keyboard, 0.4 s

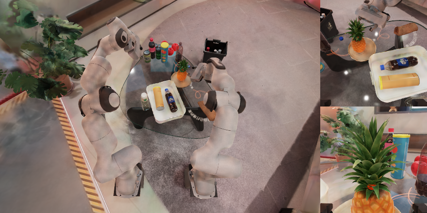R 259 1100 960, -81 34 47, 51 1 86, 78. L -133 836 895, 51 86 2, 6 -1 -100, 77. Camera 1251, 0 87 49, 100 0 0

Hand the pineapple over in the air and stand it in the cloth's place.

R> a26 f2 w17 L> r1
